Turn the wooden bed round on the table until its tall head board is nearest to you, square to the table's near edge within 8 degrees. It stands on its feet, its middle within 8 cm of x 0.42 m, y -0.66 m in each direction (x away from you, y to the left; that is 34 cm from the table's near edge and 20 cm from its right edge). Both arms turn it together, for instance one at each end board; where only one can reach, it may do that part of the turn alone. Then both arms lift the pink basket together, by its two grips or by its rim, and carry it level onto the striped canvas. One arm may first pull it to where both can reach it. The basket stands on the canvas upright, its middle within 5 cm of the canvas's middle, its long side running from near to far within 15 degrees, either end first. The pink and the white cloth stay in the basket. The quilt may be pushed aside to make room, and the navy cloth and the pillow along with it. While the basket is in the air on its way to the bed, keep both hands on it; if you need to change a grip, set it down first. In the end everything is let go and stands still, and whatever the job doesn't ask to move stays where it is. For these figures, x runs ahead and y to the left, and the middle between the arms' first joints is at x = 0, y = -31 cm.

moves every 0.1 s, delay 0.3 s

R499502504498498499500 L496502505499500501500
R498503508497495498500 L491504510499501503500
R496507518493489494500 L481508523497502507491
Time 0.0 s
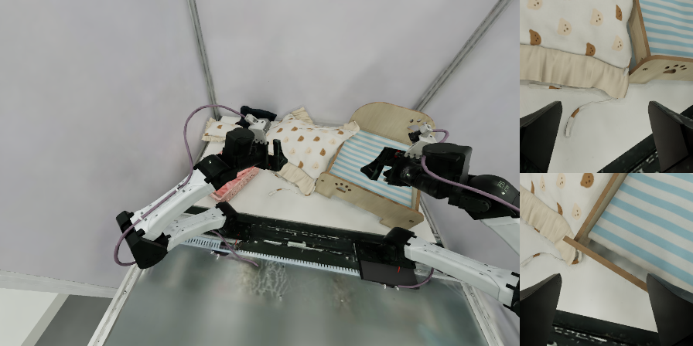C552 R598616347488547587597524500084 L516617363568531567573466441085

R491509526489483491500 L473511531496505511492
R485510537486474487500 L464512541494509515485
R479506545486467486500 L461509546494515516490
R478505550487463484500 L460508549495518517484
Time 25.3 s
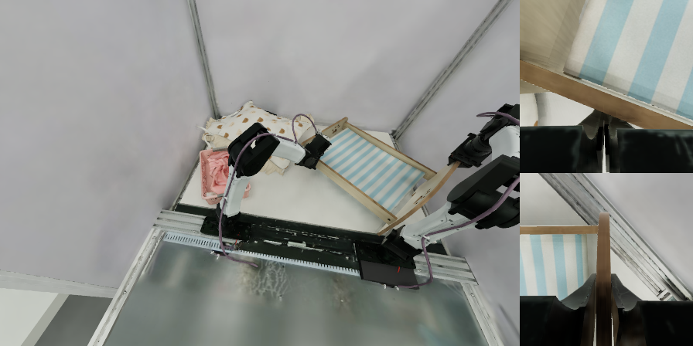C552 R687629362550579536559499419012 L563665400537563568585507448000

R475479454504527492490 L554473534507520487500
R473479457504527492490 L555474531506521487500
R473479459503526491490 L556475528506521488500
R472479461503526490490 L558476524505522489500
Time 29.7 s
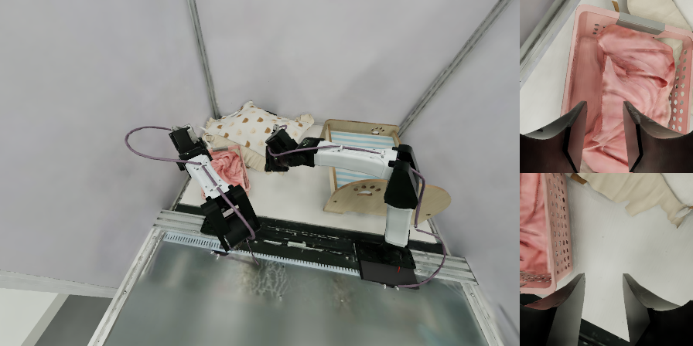C552 R509648375468571563595524521036 L438643383485558580590474536035

R475504508506503505500 L499506510511513505500
R484494505506503505500 L501496512510511506500
R488489505506503505500 L502492511509509506500
R492487504505503504500 L503490510508508505500
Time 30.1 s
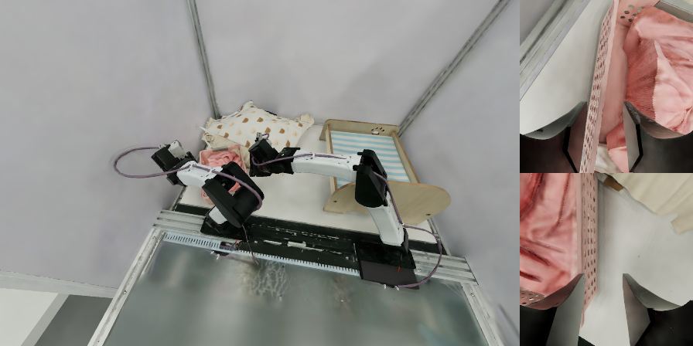C552 R494659378464569563593527524036 L430654377490558581587466535035

R493489503505503504500 L504491508507507504500
R494489503504503503500 L505492507507507503500
R494490502504503503500 L505493507506507502500
R495491502504503502500 L505493506505506502500
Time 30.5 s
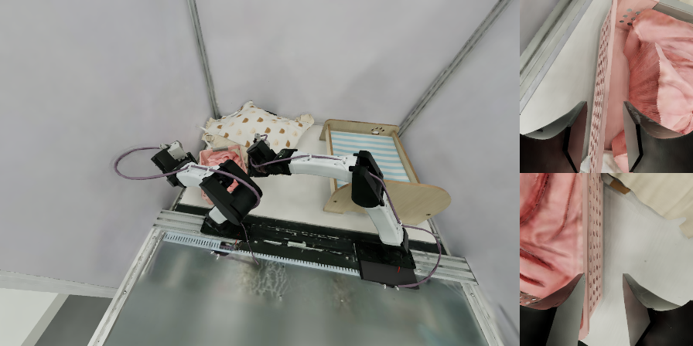C552 R492659378463568563593528525036 L429655379491555583589467531035

R496494501503502502500 L503494504504504501500
R498496501 L502496502502502500500
L501498501
R502500501
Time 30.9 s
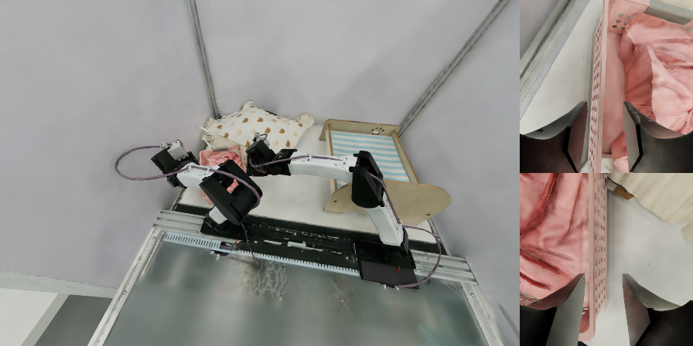C552 R491657379463565566593529524036 L430653380494551586591468526035

R502501501
R502501500
R502501500
R502501500
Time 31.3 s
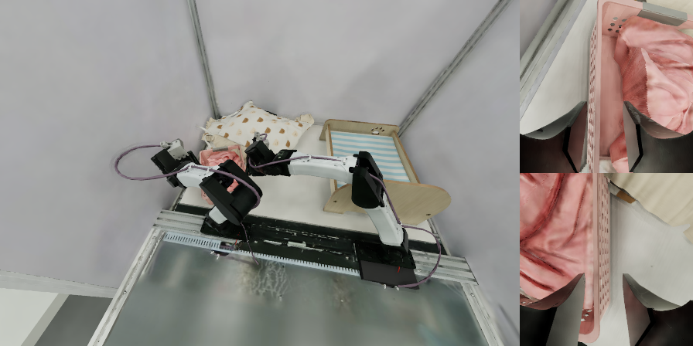C552 R490656379463564567593530523036 L430653380495550587592467524035

R502501500
R502501500
R502501500
R502501500
R498504499 L498505500
R494506498 L497510500
R489513497 L497520501500500500500
R483520496 L497529501
R481528495 L502535501
R481532494 L505534503
R484526495 L504525505502501504500
R486519497 L502518507503500504500
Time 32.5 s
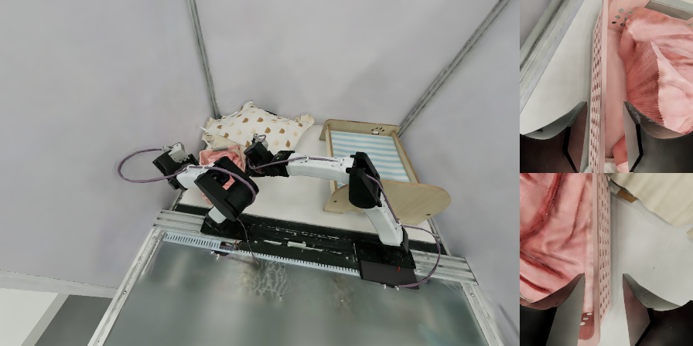C552 R489660379463564567593529523036 L431659380496551586591465524035

R489512498501501502494 L500512507503500504495
R490509498501501502494 L500511506502499504495
R492507497501501501495 L500507504501499503500
R493506497 L500504503
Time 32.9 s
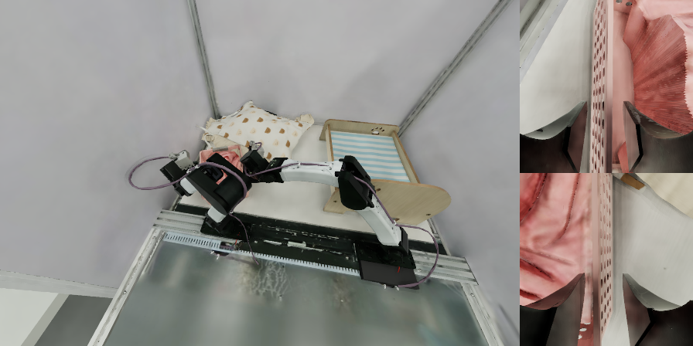C552 R486668378463565566593529523036 L433668380497551586591466523035

R494505497 L499501502
R494504497 L500502501
R494504497 L501503501
R494504497 L501503501
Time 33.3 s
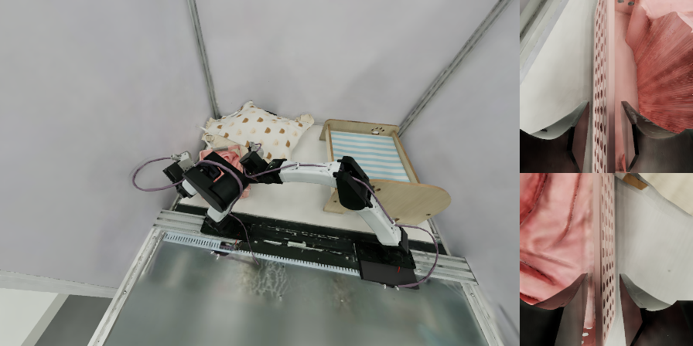C552 R485669378463565567593530523030 L433670381496550586592468523031

R495504497 L502503500
R496502497 L501502500
R497501498
R498501498
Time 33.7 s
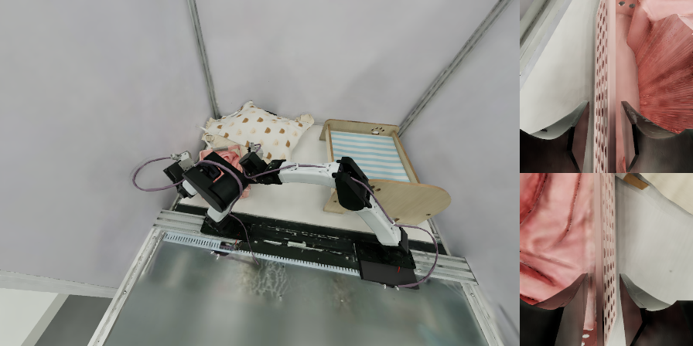C552 R484669378464564567593529522030 L432670381495550586592469523031

R498501498
R499501498 L502501500
R499501498
R500501498
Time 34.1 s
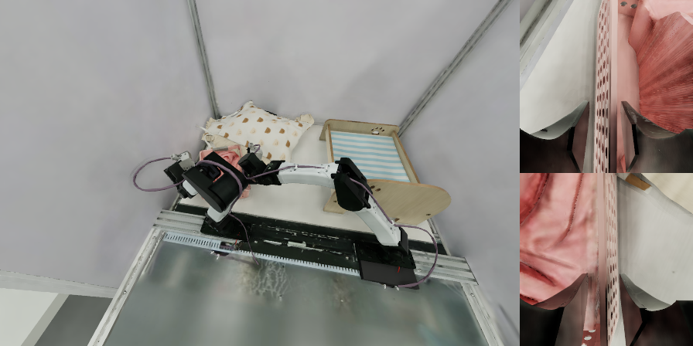C552 R484669378464564568593529522030 L432670381494550586592469524031

R500501498
R500501498
R500501498
R500501498
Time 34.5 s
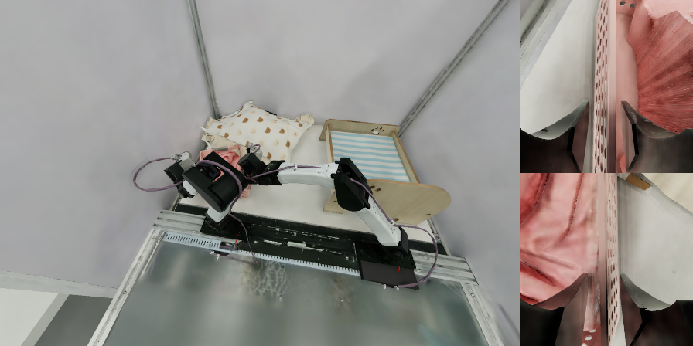C552 R484669378464564568593529522030 L432670381495550586592469524031

R500501498
R500501498
hold
hold
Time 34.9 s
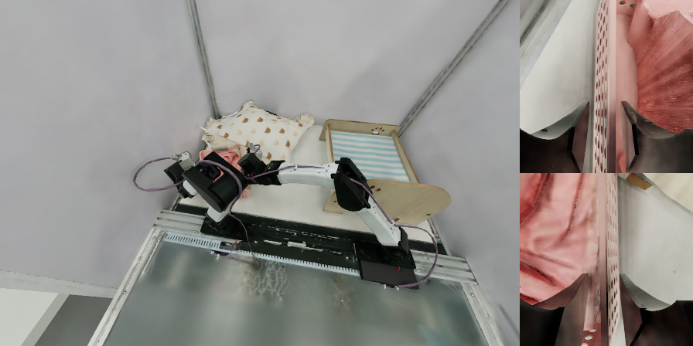C552 R483669378463564568593530522030 L432670381495550586592469524031

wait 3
R501501499500500499470 L501501499500500499470
R501501500500500499470 L501501499500500499470
R502501500500500499481 L500501499500500499481
R500499502500501502491 L502502499500499497489
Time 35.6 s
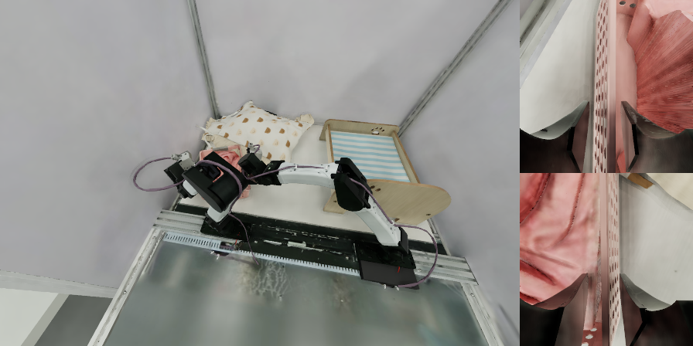C552 R483669377463564567593530523024 L432670381495550586592468524025

R500499502499501502491 L502502499500499497489
R500499501499501502491 L502502499500499497489
R500493502 L502495499
R500486502 L501488499
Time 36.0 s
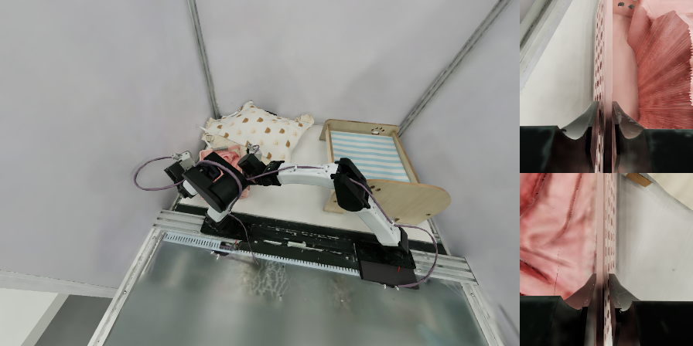C552 R484670377464564568593528524009 L432670382495550587593470522012

R500475502 L501477499
R500464502 L501467499500499497490
R499460502 L501463501501500497490
R499458504501502504492 L500461504502500496490
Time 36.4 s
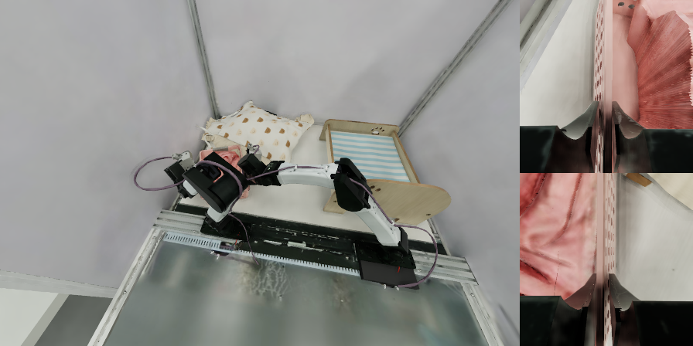C552 R484670377464565567593527524009 L432670381495550586593471523012

R499464505502502504493 L500467506504500496490
R499469506502502505493 L501473506504500496490
R499472506502502505493 L501477506505500496490
R499472507503503505493 L501477507506500496490
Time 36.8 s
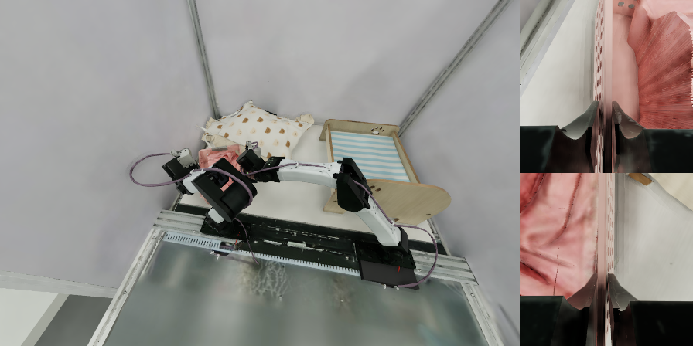C552 R484666376465567565594526524008 L432665380494553584593473524012

R498471508503503505493 L500475508506500496490
R498471509504503506493 L500475509507500496490
R498473509504503506493 L500476509507500496490
R499478508503503505493 L501481508506500496490
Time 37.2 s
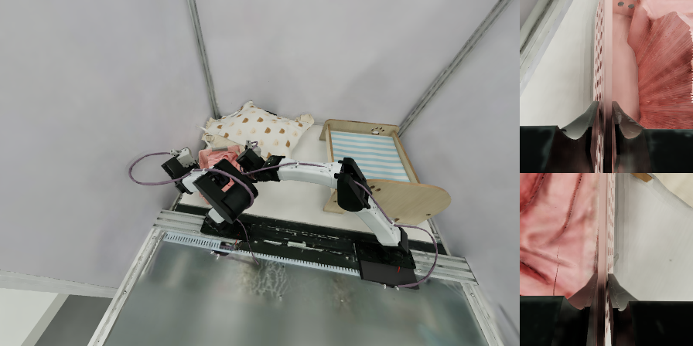C552 R484665375465568564594525524008 L433665379494555583593473525012

R500482506503502504493 L501487506505500495490
R499485506502502504493 L501491505504499496490
R499489504501501503493 L501496503503499497490
R498492502500501503493
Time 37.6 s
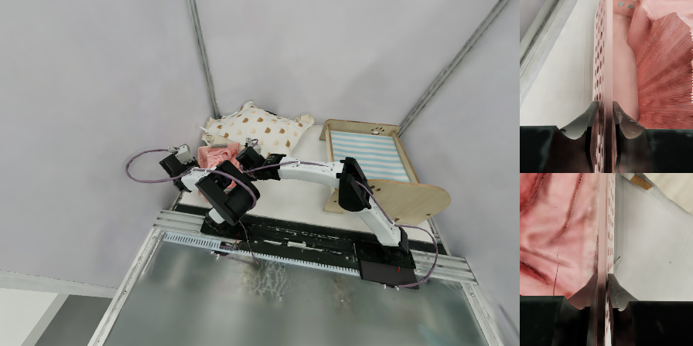C552 R484662376465566566593526524008 L432660380494553585593472524012

R497494501500500503493
R497495500500500503493
R496495500499500503493 L499502500
R496496500 L499502499
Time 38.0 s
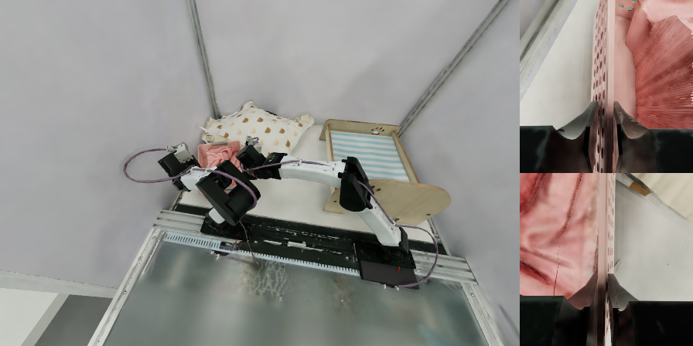C552 R484660377465565567594526524008 L433658381496550586592468523014

R497497500 L499503499
R497497500 L499503499
R497497500 L499503499
R497498500 L499503499
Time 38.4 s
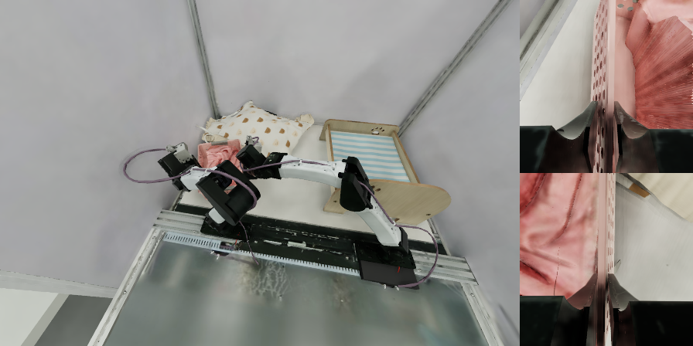C552 R484659377465565568594526523008 L433658382496550587591467523014

R497498500 L499503499
R497498500 L499503499
R497498500 L499503499
R497498500 L499503499
R497498499 L499503499
R497499499 L499503499
R497499499 L499503499
R497498499 L499502499
R497498499 L499502499
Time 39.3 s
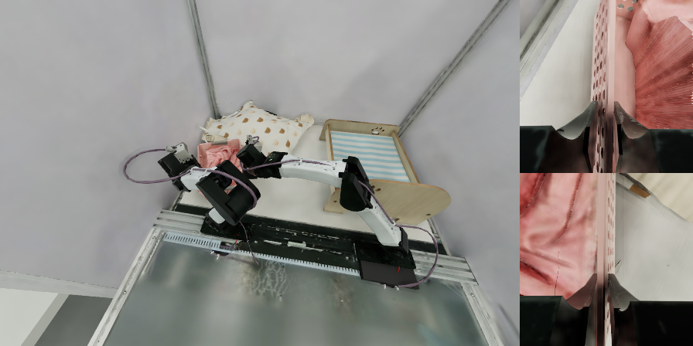C552 R484659377465565567593527523008 L433658382496549587591466524014

R497498499
R497498499
R500495500 L502498500
R503491501 L505494502499502502490
R511482502501502501492 L512485504499503502490
R518473502 L519476507499503502490
R528459503501504501492 L529462510500504501490
R535451504501505501492 L537452512500505500490
R543449503501506501492 L544451512499506498490
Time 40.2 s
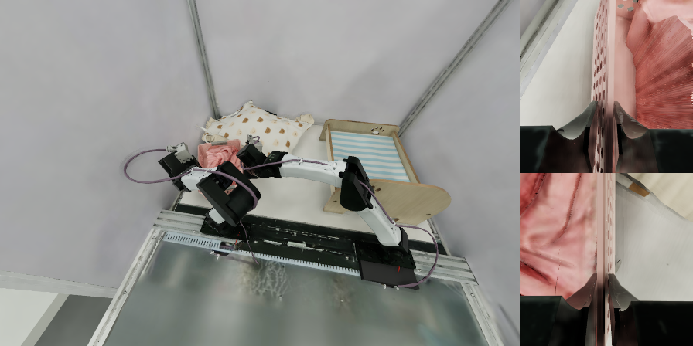C552 R485659377465566567594527522009 L434658382495550586592468524014

R548454501501506500491 L550455510498505497490
R556463499501507499491 L557464507496505495491
R560469497501508499490 L561469505495504495491
R563472496501508499490 L564470504495504496491
